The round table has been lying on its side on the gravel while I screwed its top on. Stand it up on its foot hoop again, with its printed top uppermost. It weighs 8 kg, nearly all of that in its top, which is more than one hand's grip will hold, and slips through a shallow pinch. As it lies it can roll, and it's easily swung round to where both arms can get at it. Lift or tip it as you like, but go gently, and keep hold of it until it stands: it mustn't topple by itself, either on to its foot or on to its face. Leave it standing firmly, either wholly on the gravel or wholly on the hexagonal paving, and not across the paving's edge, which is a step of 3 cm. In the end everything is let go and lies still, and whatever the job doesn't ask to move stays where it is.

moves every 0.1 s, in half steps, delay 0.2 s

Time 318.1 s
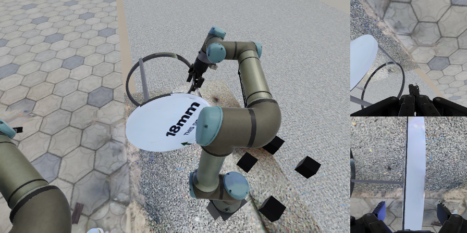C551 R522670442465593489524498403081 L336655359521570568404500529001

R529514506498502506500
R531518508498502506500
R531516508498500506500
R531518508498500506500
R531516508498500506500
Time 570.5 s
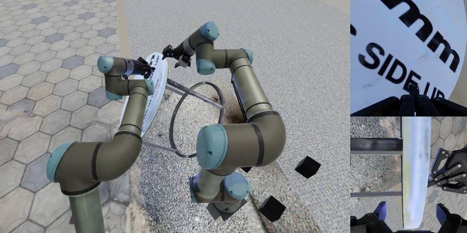C551 R491639459444572541420440494079 L470655466557552563461449577001

L510500499
L510500499
L508500498
L508500498
L510500499
L510500499
R493502503 L508500498
R488504504 L508500498
R480510509 L510500499
R477512509 L510500499
R478518512 L510500499
R479518511 L508500498
R484518511 L508500498
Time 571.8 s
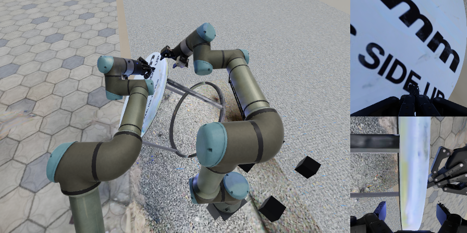C551 R487642461444572542420441494079 L470655466557552563461449577001

R486518508 L508500498
R489516507 L510500499
R487516506 L510500499
R489516507 L508500498
R490514505 L508500498
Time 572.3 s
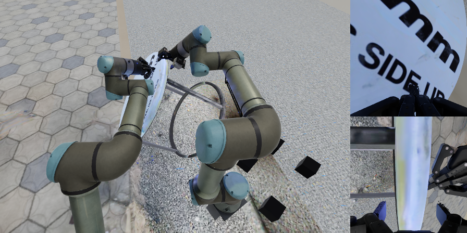C551 R484645463444572542420441494079 L470655466557552563461449577001

R492512505 L510500499
R492512505500498500495 L510500499
R493512503500498500495 L510500499
R493510503500500500495 L508500498
R492508502 L508500498
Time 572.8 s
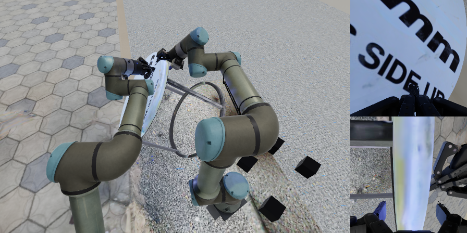C551 R482647464444571541420441493074 L470655466557552563461449577001

R493510503 L510500499
R494510501 L510500499
R497508501 L508500498
R497506501497500501495 L508500498
R496506502497500501495 L508500498
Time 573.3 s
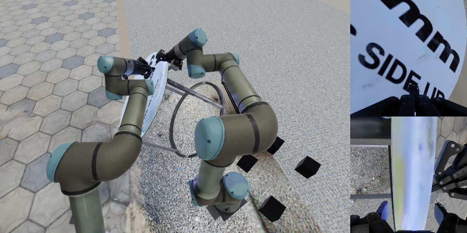C551 R481648465444571542420441494074 L470655466557552563461449577001

R496506502500498500495 L510500499
R496504502 L510500499
R497504501 L508500498
R496506500 L508500498
R494508501 L510500499
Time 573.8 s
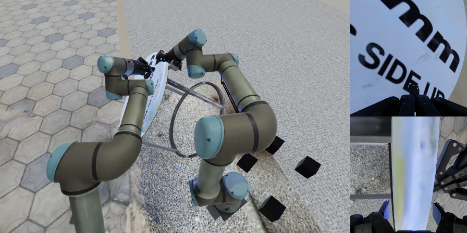C551 R481649465444571541420441493069 L470655466557552563461449577001

R496506500 L510500499
R497506501497500501495 L508500498
R497506501497500501495 L508500498
R497506501498500499495 L510500499
R497504501 L510500499
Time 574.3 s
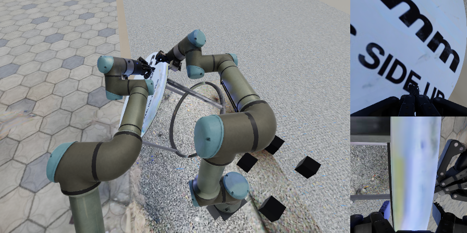C551 R480650466443572541420440493064 L470655466557552563461449577001

L508500498
L508500498
L510500499
L510500499
L508500498
L508500498
L510500499
L510500499
R500500500499500502495 L508500498
R500500500499500502495 L508500498
R502500501500500500491 L510500499
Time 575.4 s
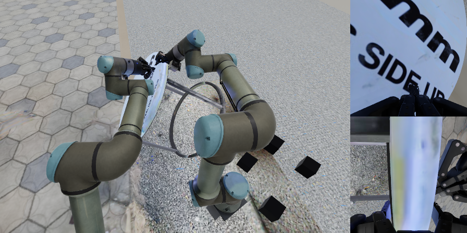C551 R479651466444572541420441493064 L470655466557552563461449577001

R502502501500502500495 L510500499
R503502499500502500493 L508500498
R503502499 L508500498
R503504499500500500495 L508500498
L510500499
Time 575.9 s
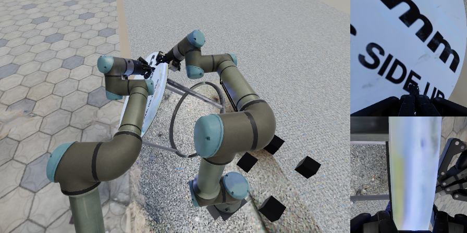C551 R480651466444572541420440494052 L470655466557552563461449577001

L510500499
L508500498
L508500498
L510500499
L510500499
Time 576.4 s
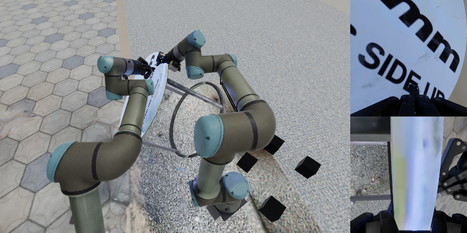C551 R480651466444572541420440494050 L470655466557552563461449577001

L508500498
L508500498
L510500499
L510500499
L508500498
L508500498
L508500498
L510500499
L510500499
L508500498
L508500498
L510500499
L510500499
L508500498
L508500498
L510500499
L510500499
L508500498
L508500498
L510500499
L510500499
L508500498
L508500498
L510500499
L510500499
L508500498
L508500498
L510500499
L510500499
L508500498
L508500498
R500500500500500500495 L510500499
R500500500500500500495 L510500499
R500500500500500500495 L508500498
L508500498
L508500498
L508500498
